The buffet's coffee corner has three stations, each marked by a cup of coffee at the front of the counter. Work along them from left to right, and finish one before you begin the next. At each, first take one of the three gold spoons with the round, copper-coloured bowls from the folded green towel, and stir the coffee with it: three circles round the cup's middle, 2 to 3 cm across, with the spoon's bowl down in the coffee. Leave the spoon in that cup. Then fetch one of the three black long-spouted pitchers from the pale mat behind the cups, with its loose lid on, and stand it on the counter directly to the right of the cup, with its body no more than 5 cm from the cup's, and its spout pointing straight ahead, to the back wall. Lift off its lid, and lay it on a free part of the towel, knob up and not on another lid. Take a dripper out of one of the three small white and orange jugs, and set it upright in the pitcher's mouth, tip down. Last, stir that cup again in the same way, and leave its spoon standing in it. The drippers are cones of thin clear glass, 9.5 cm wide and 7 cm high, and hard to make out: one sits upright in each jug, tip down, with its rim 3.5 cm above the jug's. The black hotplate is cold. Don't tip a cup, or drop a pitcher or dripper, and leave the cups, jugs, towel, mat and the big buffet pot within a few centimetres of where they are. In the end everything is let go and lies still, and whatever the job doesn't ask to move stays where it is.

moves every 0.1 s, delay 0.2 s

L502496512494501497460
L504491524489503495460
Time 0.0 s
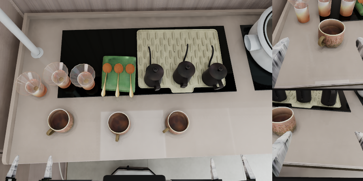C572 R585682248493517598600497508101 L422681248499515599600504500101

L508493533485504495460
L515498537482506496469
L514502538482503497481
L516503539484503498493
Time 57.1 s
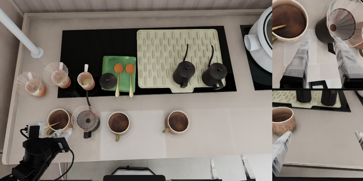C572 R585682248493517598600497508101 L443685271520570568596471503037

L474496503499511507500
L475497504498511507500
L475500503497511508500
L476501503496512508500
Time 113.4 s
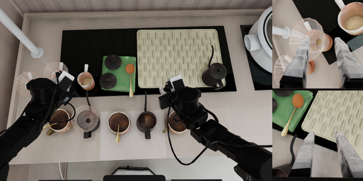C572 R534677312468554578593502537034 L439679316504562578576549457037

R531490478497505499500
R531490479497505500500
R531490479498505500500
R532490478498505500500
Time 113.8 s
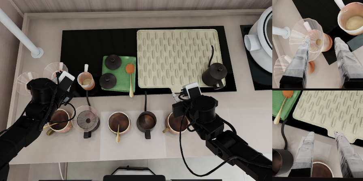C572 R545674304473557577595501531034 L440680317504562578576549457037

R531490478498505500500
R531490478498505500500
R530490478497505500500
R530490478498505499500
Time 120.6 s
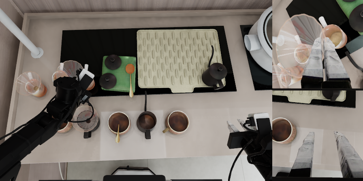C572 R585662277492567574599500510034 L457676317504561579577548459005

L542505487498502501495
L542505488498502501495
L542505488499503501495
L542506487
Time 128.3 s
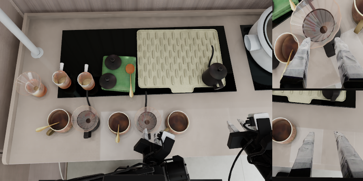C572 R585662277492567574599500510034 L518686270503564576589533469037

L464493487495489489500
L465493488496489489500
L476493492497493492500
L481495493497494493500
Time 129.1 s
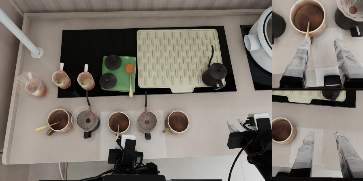C572 R585662277492567574599500510034 L497685263499572570599509492037

L492498497499498497500
L493499497499498497500
L492499497498497496500
L492499497498497496500
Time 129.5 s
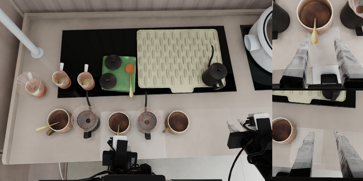C572 R585662277492567574599500510034 L493684262498572569600506497037

L492498497499497497500
L494498497499498497500
L497499498
hold
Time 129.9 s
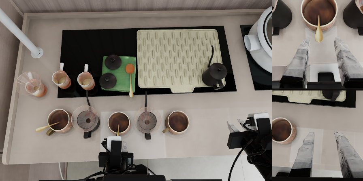C572 R585662277492567574599500510034 L491684261498574568600502500037

hold
hold
hold
L500510501
L500519503
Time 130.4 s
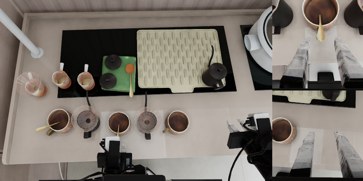C572 R585662277492567574599500510034 L490684260499574567600501501037

L498522503
L497518504
L498516505
L499513505
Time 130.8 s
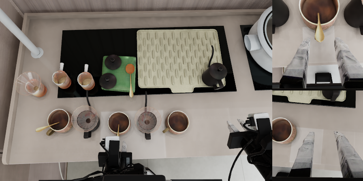C572 R585662277492567574599500510034 L490689261500574567600499501037

L499512504
L499510503
L499509504
L499509505
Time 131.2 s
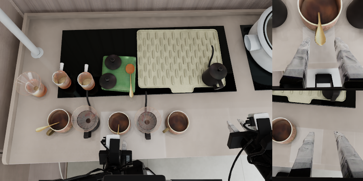C572 R585662277492567574599500510034 L490693262500574567600499501037

L499508506
L498506504500500502488
L499504502500500502488
L499503501500500502493
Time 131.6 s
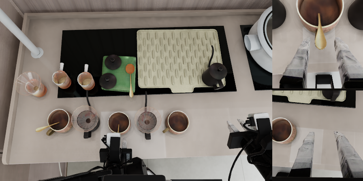C572 R585662277492567574599500510034 L490695264500574567600499501035

L500502501
L500502501
L499502501
L499501500500500501473
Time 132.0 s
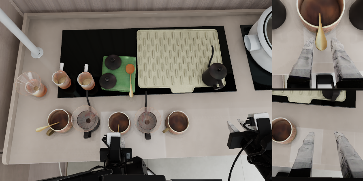C572 R585662277492567574599500510034 L490696264499574567600500501027

L500500500500500501473
L500500500500500500484
L500501500500500500484
L500501500500500500484
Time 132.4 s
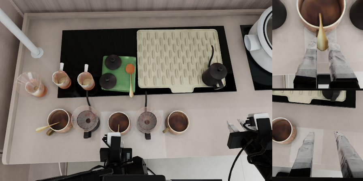C572 R585662277492567574599500510034 L490696264499574567600501501017

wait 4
L499492501496500499490
L499485503492501499490
L498481508486500497490
L498479513483499495490
L496478517482499494490
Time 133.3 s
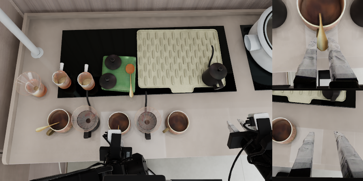C572 R585662277492567574599500510034 L490695264499580560600502499017

L495479519482498494490
L494482521482498495490
L495486522482498496490
L495491522482498496490
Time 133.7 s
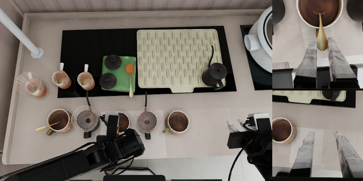C572 R585662277492567574599500510034 L489688268506593537600495497017

L495494522481498497490
L494497523481498498490
L495500524481498498490
L491504516488498499490
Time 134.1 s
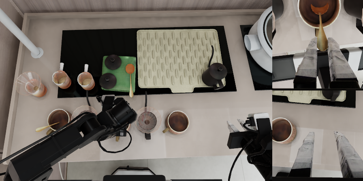C572 R585662277492567574599500510034 L488683273512599511599488498017

L487507509495498501490
L487504495
L491499487
L498495483
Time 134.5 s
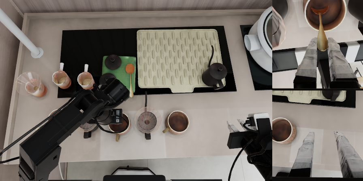C572 R585662277492567574599500510034 L485684278512599497599488501017

L502494481
L510495485
L515495489
L517496496
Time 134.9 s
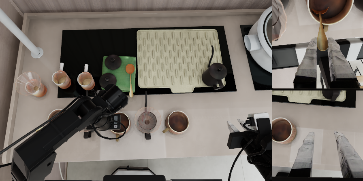C572 R585662277492567574599500510034 L484685273512599496599488502017

L517498502
L513501508
L510502512
L503502515
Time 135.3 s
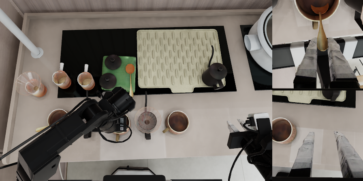C572 R585662277492567574599500510034 L489683273514599497599486502017

L497502517
L490502514
L486501510
L484500502
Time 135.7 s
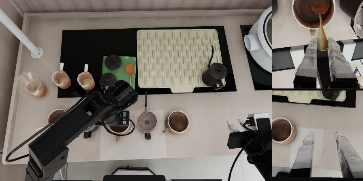C572 R585662277492567574599500510034 L490683278513599497599487501017

L483498496
L486495489
L488494485
L496494483
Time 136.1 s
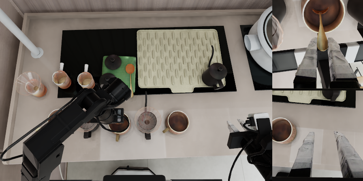C572 R585662277492567574599500510034 L485685279512599497599488501017

L502494482
L510495485
L514495489
L517496497
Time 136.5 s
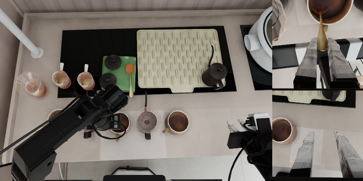C572 R585662277492567574599500510034 L484685273512599496599488502017

L518497502
L514500508
L510502512
L503503515
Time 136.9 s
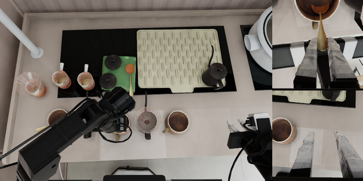C572 R585662277492567574599500510034 L489683273514599497599486502017

L497503516
L489502513
L486501510
L484499503
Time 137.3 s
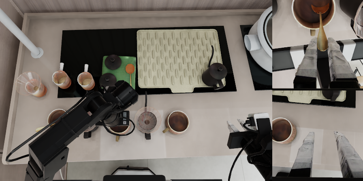C572 R585662277492567574599500510034 L490683278513599497599487501017

L483497497
L486494490
L489494485
L497494483
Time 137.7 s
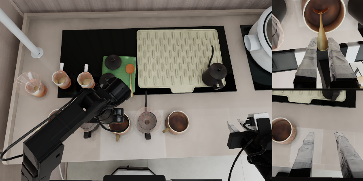C572 R585662277492567574599500510034 L485685279512599496599488501017

L503494482
L510494485
L514495489
L516496496
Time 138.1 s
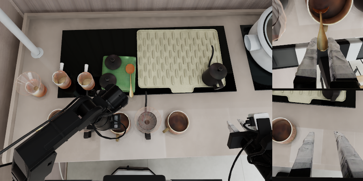C572 R585662277492567574599500510034 L484685273512599496599488502017

L517497502
L514500508
L510502512
L503503515
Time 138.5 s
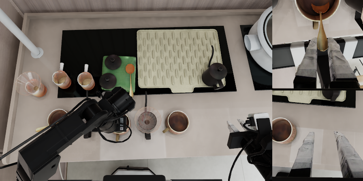C572 R585662277492567574599500510034 L489683273514599497599486502017

L497503516
L490502513
L486501510
L484499502
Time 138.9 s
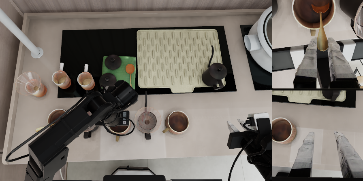C572 R585662277492567574599500510034 L490683278513599497599487501017

L483497497
L487494489
L489494485
L503495484509499500490
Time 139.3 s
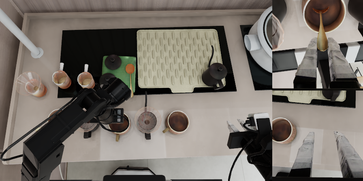C572 R585662277492567574599500510034 L485685278512599496599488501017

L516496485517499502490
L518498479521502502490
L512499475520503501490
L506500473520502501490
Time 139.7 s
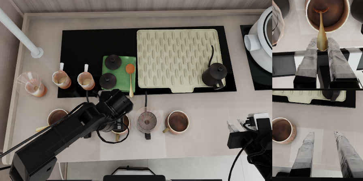C572 R585662277492567574599500510034 L486686275508599511600491504017

L505500475520501501490
L504498481512503500490
L504501485510503500490
L503503491512500501490
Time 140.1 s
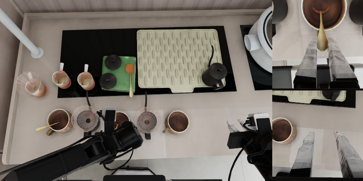C572 R585662277492567574599500510034 L488689268504593536600496502017

L503506488511501501490
L503504490507501501490
L503503494506501500490
L503503497508500500490
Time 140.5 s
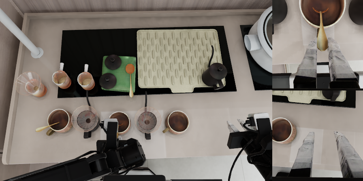C572 R585662277492567574599500510034 L489691265502587549600498501017

L502506497508500501490
L502504496506501501490
L502505497505501501490
L502504498505500500490
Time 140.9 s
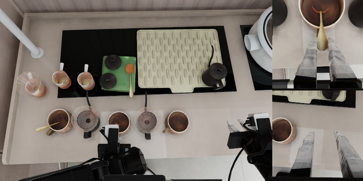C572 R585662277492567574599500510034 L490692265501582558600498501017

L502503498503500500490
L501501498
hold
hold
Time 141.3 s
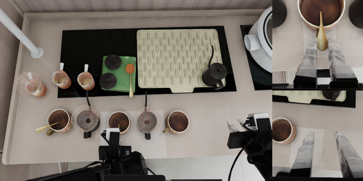C572 R585662277492567574599500510034 L490694264500579561600499501017

L501498500
L501498500
hold
R488503505 L501499500501500500518
R475505510499501499500 L500499500501500500518
R463507512499498499500 L500487492500500500515
R460510513498496498500 L499473486
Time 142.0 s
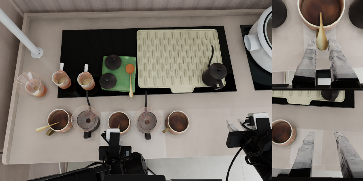C572 R583662278495566575600500507034 L490694264500578562600500501025

R461509514498497498500 L490468489501502499500
R461509514498498498500 L479470495503502498500
R462509515 L469475501503501499500
R462509514 L466478504503501499500
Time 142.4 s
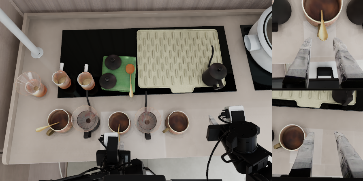C572 R570665283496567574600498508034 L488687261500578563600500500033

R463510514499499498500 L464481507503501499500
R463511514499499497500 L462482508503500498500
R463511514 L462483509503499497500
R464511513498500498500 L462483509503499498500
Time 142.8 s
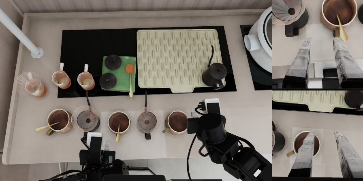C572 R556668288497568573600496508034 L476680261501576565600502497033

R465512513 L462484509503499498500
R464513514 L463485509503499497500
R465514513499500498500 L462485509503499497500
R465513514499500498500 L461485509503499497500
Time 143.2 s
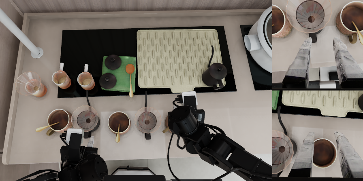C572 R543672293499569572600494508034 L464676265502574567600502495033

R465514513499499497500 L461485509503498497500
R465515513 L460485509503497497500
R465516512499500498500 L459485509504497498500
R466517512 L458485509504497498500
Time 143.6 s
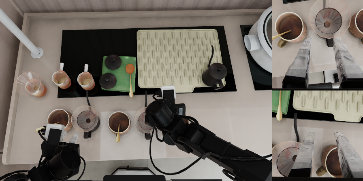C572 R530676298500570572599492508034 L451672268504573569600502492033

R466518513499500498500 L458486509504496498500
R467518512499501498500 L457485509505495498500
R467519512499501498500 L457486509505495499500
R469518511499500498500 L458487508504494499500
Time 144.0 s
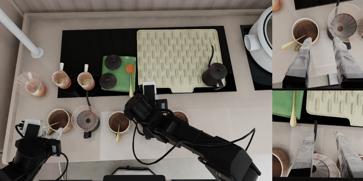C572 R518682303502571571599490507034 L440668271508571570599501488033

R479513507 L467491506503493500500
R483512505 L473493505502493501500
R485512505500500499500 L482495503501497500500
R485510505 L485496502
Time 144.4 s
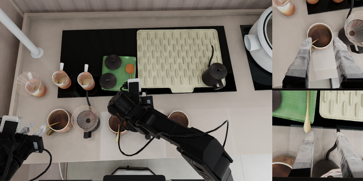C572 R508689307504572570599488507034 L428664273507568573600500491033

R487512503499500498500 L487498502
R491508502 L491499501501498501500
R493507502 L495500501
R495507501 L498500500
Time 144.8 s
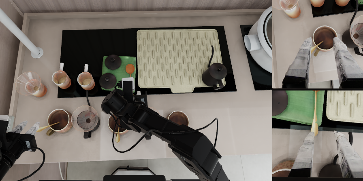C572 R504692309505572570599487506034 L424662274506567574600500492033

R495508501
R495509501
R495509501
R495507500
